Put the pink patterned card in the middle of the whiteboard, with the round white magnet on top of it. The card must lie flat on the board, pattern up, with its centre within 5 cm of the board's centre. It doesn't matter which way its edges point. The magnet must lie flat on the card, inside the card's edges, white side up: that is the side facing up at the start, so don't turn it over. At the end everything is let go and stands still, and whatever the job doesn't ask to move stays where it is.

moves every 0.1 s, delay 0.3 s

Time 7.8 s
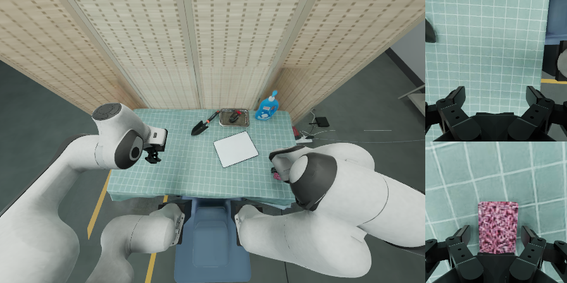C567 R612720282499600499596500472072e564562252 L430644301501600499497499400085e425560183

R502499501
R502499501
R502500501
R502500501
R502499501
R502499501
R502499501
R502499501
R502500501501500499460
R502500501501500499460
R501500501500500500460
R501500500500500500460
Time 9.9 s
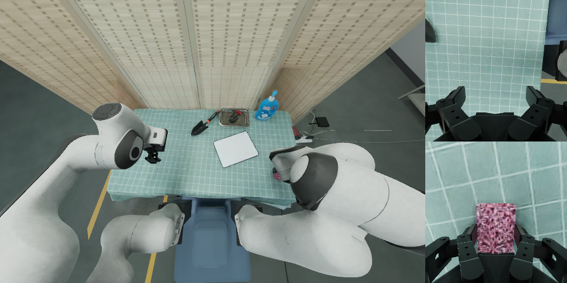C567 R614719282502600499596498473051e564561249 L430644301501600499497499400085e425560183

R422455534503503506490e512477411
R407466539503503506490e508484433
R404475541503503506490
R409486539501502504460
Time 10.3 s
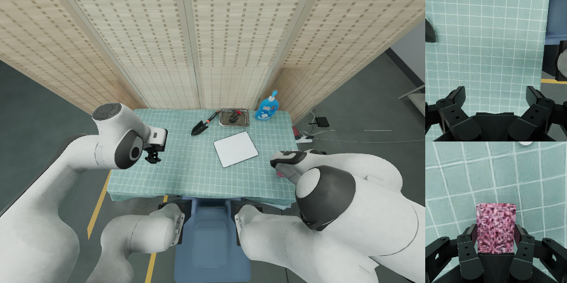C567 R611708289505600498596495474051e562557239 L430644301501600499497499400085e425560183

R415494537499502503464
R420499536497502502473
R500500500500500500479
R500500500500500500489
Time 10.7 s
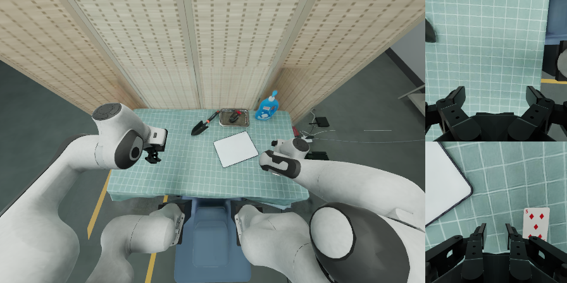C567 R584702304501600503596500474020e561554230 L430644301501600499497499400085e425560183

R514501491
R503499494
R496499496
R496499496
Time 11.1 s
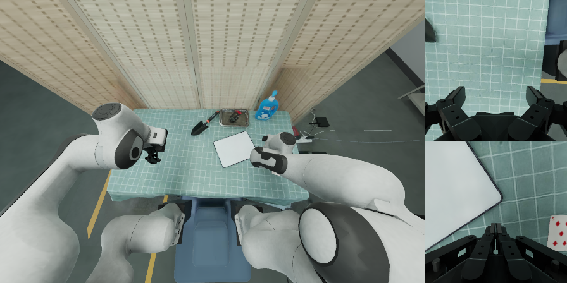C567 R579701308500600503596500473001e558554232 L430644301501600499497499400085e425560183

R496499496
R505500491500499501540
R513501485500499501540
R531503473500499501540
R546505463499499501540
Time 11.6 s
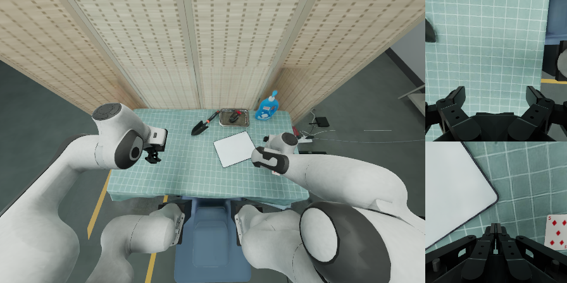C567 R579701308500600503596500473004e559554232 L430644301501600499497499400085e425560183

R557509454499498501540
R561511451499498501535
R555515454500498501526
R547519460500498501517
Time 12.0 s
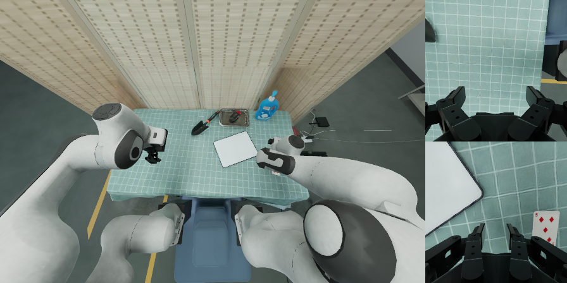C567 R591703300500600501596500474039e561554231 L430644301501600499497499400085e425560183

R530525472499498500509
R519530480498498498500
R509529488497497497500
R504526494496497497500
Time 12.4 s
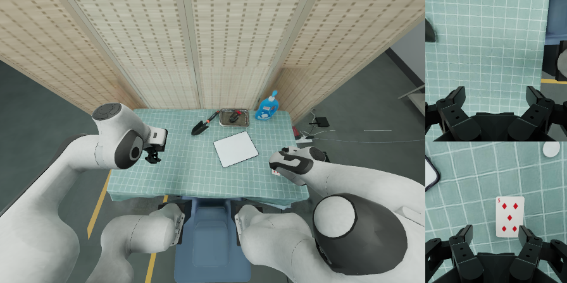C567 R607706289497600503597503474066e563555233 L430644301501600499497499400085e425560183

R503520497496498498500
R503515499497499499500
R504510500
R503507500
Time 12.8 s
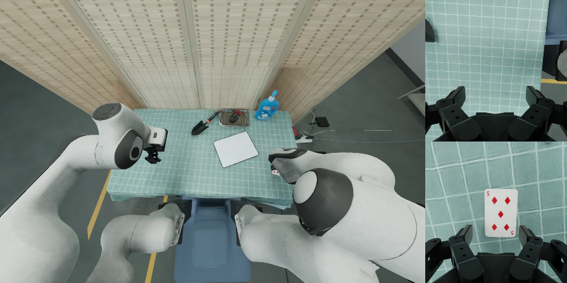C567 R608713286499600501597501476066e560558244 L430644301501600499497499400085e425560183

R502504500
R501502500
hold
hold
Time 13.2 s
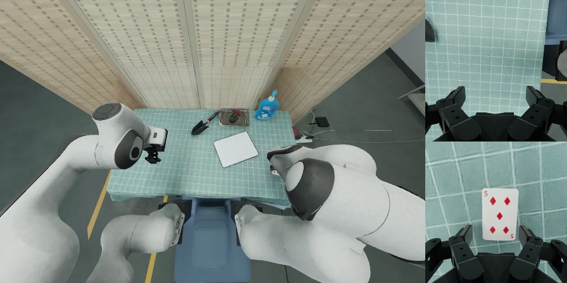C567 R609716286499600500597501476066e560560248 L430644301501600499497499400085e425560183

hold
R502500504500500500460
R503500507500500500460
R504500510500500500460
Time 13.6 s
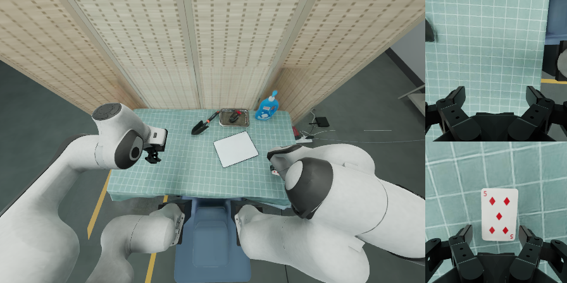C567 R609716286499600500597501476066e560560249 L430644301501600499497499400085e425560183

R504501511500500500460
R504502511500500501468
R503503511499500501477
R502506509499500501487
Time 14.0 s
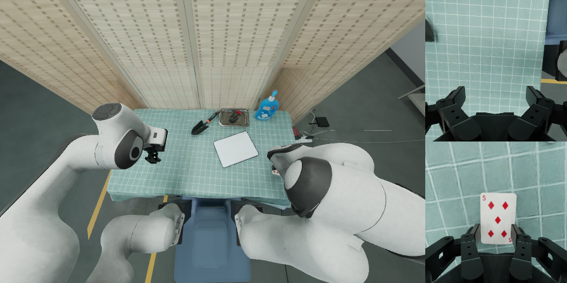C567 R610716288500600501597500477035e560560250 L430644301501600499497499400085e425560183

R501509506
R499510503
R499509501
R500506500
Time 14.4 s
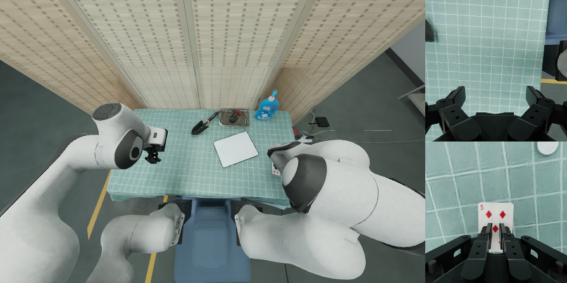C567 R611716291501600501597499477012e560562252 L430644301501600499497499400085e425560183

R500504501
R500502501
R500502501
R500502501
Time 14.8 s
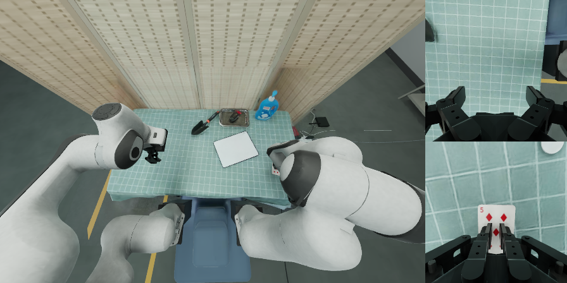C567 R611718291501600501597499477012e560563254 L430644301501600499497499400085e425560183

R500502501
R500502501
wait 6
R501502497
R503502494
R505502488
R508502481499498501500
R511502474499497501500
R512502468499496501500
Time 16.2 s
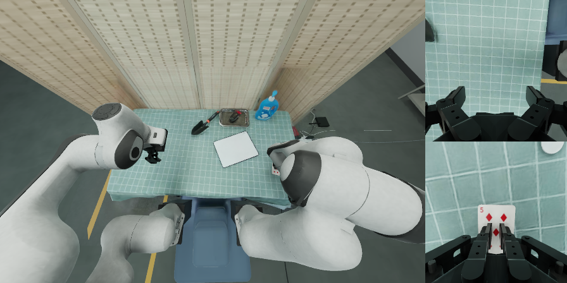C567 R611718291500600501597500477012e561563254 L430644301501600499497499400085e425560183

R511502464499496501500
R508502463499496501500
R506502462498496501500
R504502463498496501500
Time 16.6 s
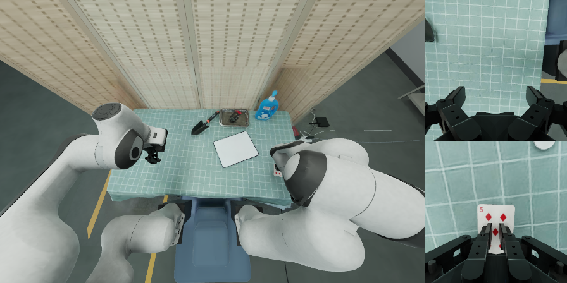C567 R615718287500600501598500480012e563563253 L430644301501600499497499400085e425560183

R504502463498495501500
R504502462498495501500
R504502461499495501500
R504502460499495501500
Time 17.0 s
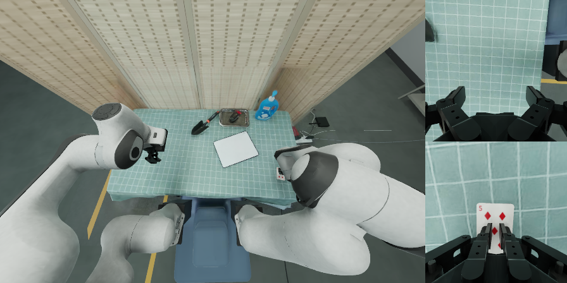C567 R619718280500600501599500484012e565562251 L430644301501600499497499400085e425560183

R503502460499495501500
R503502461498495501500
R502502463498495501500
R502502464498495501500
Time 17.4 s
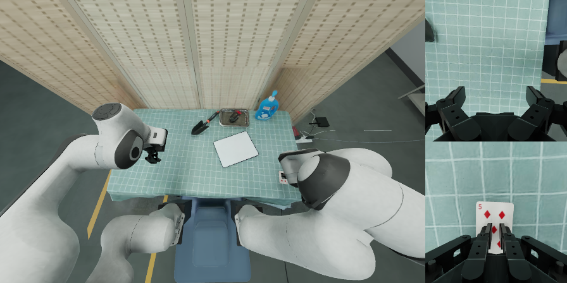C567 R622718273500600501599500489012e568561249 L430644301501600499497499400085e425560183

R502502463499495501500
R503502462499495501500
R503502462499497501500
R502502463499498501500
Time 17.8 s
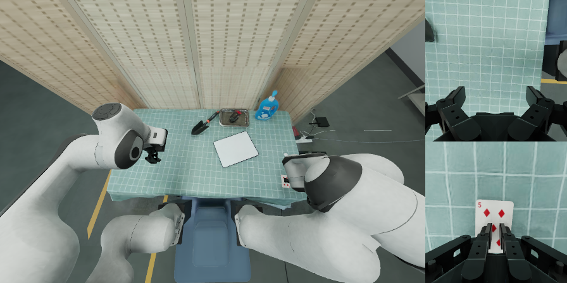C567 R625718266501600501600500494012e570561246 L430644301501600499497499400085e425560183

R501502465
R501503466
R499503469
R499503472
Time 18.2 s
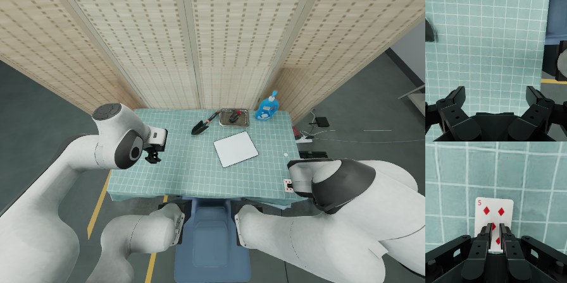C567 R628718258501600501600500497012e573560244 L430644301501600499497499400085e425560183

R497503475
R496503478
R494503481
R494502483
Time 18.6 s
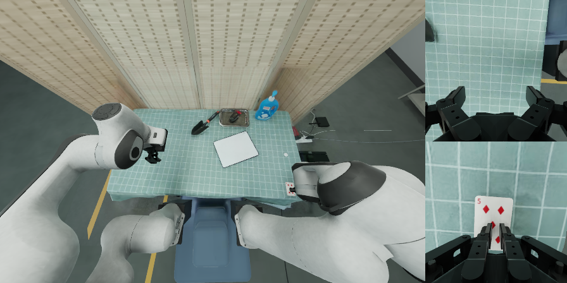C567 R630718253500600502600500497012e575560242 L430644301501600499497499400085e425560183

R493502485
R492502486
R492502487
R492502488
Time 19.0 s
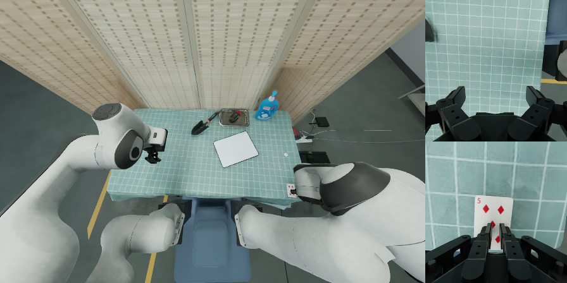C567 R631718251501600502600500497012e575560241 L430644301501600499497499400085e425560183

R492502488
R492502488
R492502488
R492502488
R492502489
R492502489
R492502490
R492502490
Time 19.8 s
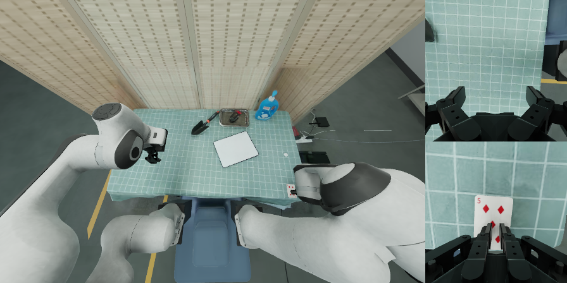C567 R631718250501600501600499497012e575560241 L430644301501600499497499400085e425560183

R492502490
R492502490
R492502490
R492502490
R492502490
R492502490
R492502490
R492502487498499502500
R493502485498498502500
R493502482498497502500
R493502480498497502500
R494502479499496502500
R494502478499496502500
R494502479499497502500
R494502481498498501500
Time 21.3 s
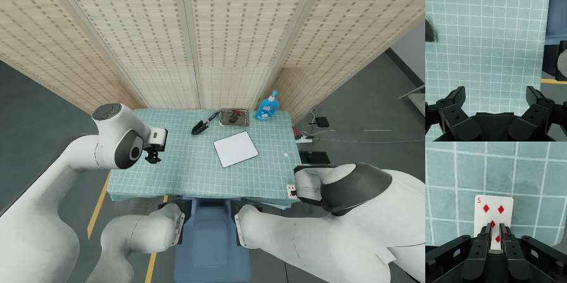C567 R631718249501600501600499500012e576560241 L430644301501600499497499400085e425560183

R493502486
R493502489
R493502491
R493502491
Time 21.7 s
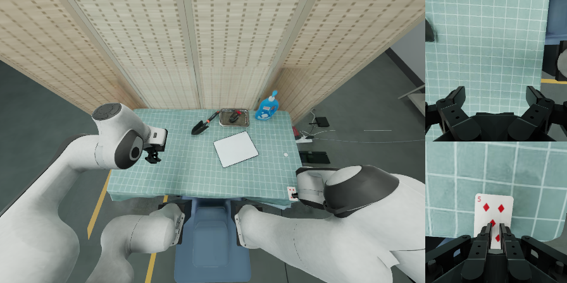C567 R631718245501600501600499501012e576560239 L430644301501600499497499400085e425560183

R493502492
R493502492
R493502492
R493502492
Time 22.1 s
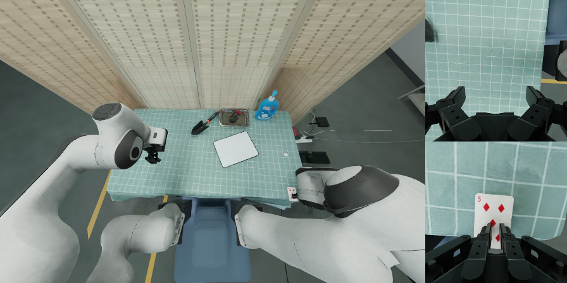C567 R631718245501600501600499502012e576560239 L430644301501600499497499400085e425560183

R493502492
R493502492
R493502492
R493502492
R493502492
R493502492
R493502491
R493502490
R493502489
R493502488
R493502488
R494502489
R494502490
R494502491
R496501493
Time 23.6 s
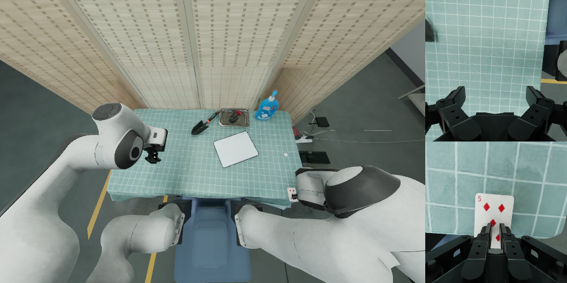C567 R631718244501600501600499502012e576560239 L430644301501600499497499400085e425560183

R497501495
R498499495
R498498496
R498496497
R497494499
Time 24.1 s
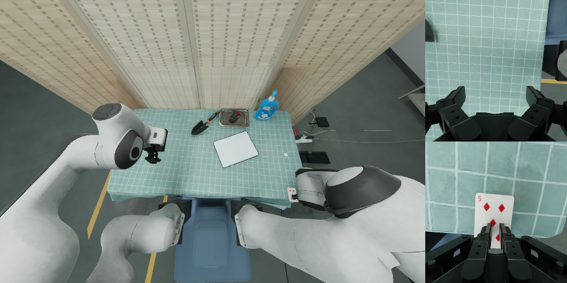C567 R631718244501600500600499503012e576560239 L430644301501600499497499400085e425560183

R496493503
R496492508
R495493511503501502500
R495493513503501502500
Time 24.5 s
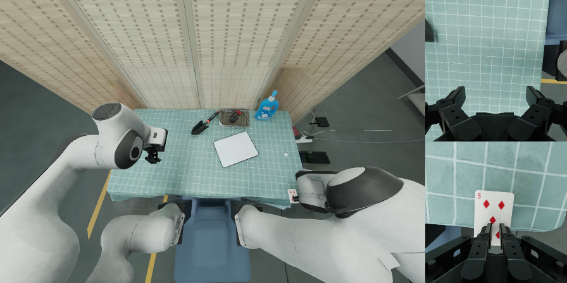C567 R631718240501600498600499504012e576559238 L430644301501600499497499400085e425560183

R495494513503501502500
R495494512503502502500
R495494512503502502500
R495494512503502502500
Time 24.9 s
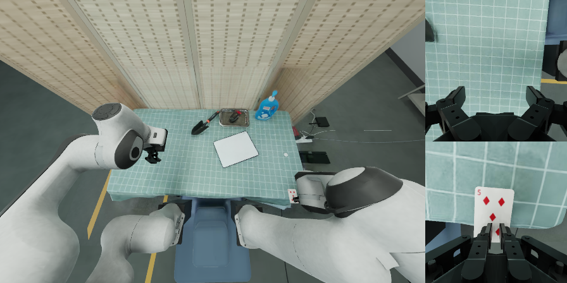C567 R631718240501600497600499504012e576559238 L430644301501600499497499400085e425560183

R495494512503502502500
R495494513504502502500
R495494513504502502500
R495494513504502502500
R495494513504502502500
R496494513504502502500
R497494512503501501500
R498495509
R498497506
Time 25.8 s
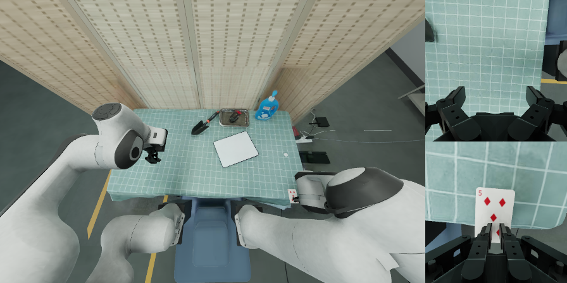C567 R631717241500600498600500503012e576559238 L430644301501600499497499400085e425560183

R498498503
R498498502
R498498502
R499498502
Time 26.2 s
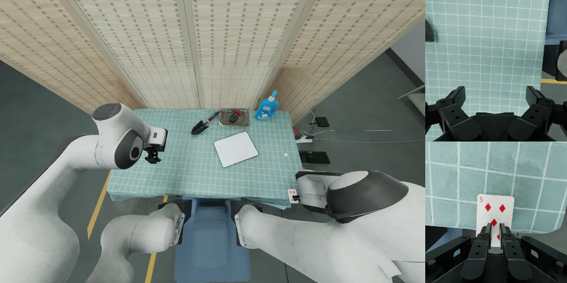C567 R631717242500600500600500503012e575558236 L430644301501600499497499400085e425560183

R499499503
R499499503
R499499503
R499499503
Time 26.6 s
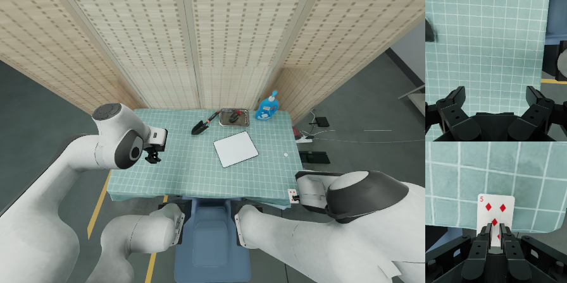C567 R631716242500600500600500503012e575558236 L430644301501600499497499400085e425560183

R499499503
R499499503
R499499503
R499499502
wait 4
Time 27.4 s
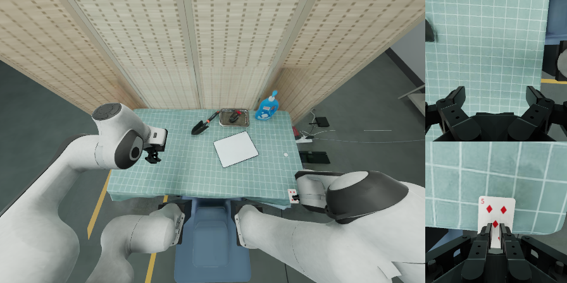C567 R630716243500600500600500503012e574558236 L430644301501600499497499400085e425560183

R499499492500502500540
R498499486500503500540
R498500483500504500540
R498500484500503500540
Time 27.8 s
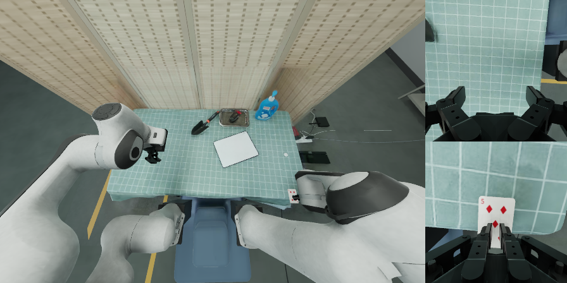C567 R630716243500600500600500503015e574558236 L430644301501600499497499400085e425560183

R499502488501503500539
R501503491501502499530
R502503493501501499521
R503504496500500499512
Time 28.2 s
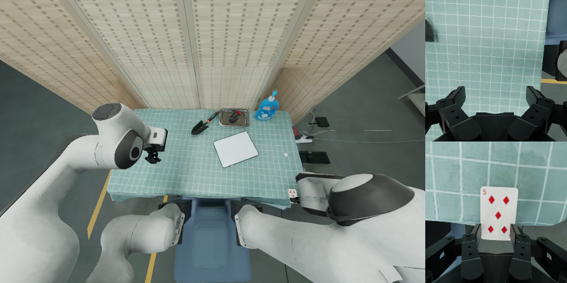C567 R629716239498600499600501499051e574558234 L430644301501600499497499400085e425560183

R504503497
R504503497
R504503496
R504503496
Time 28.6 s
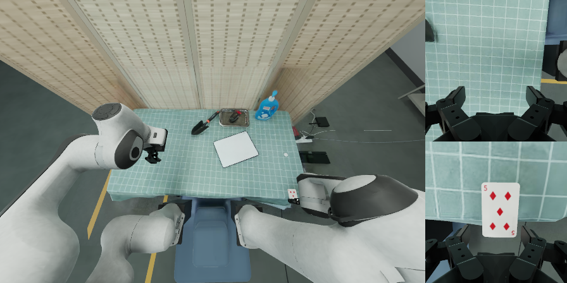C567 R628717238498600500600502497071e575558234 L430644301501600499497499400085e425560183

R505503496
R505503496
R505503496
R505503496
R505503496
R505502496
R506502496
R505502497
